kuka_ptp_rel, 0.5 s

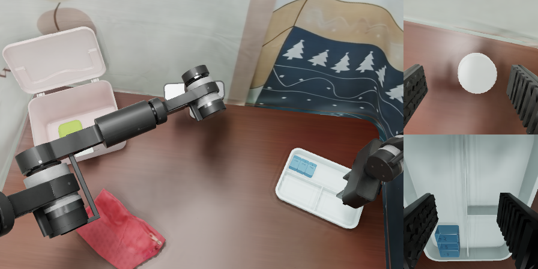R joints 9 96 -79 -91 -36 -5 -28, 463 -355 74, 4 12 -99, -94 34 0, 46. L joints -130 -113 147 -42 -4 76 -68, 664 47 72, 34 7 -94, 18 -98 -1, 62. Camera 70 -43 1045, 46 5 -89, 11 -99 0

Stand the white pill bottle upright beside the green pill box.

R: GRIP(45.1)
L: PTP_REL {A1 -2.17, A2 -1.47, A3 3.75, A4 11.73, A5 -3.64, A6 -9.36, A7 -1.15}
L: GRIP(21.2)
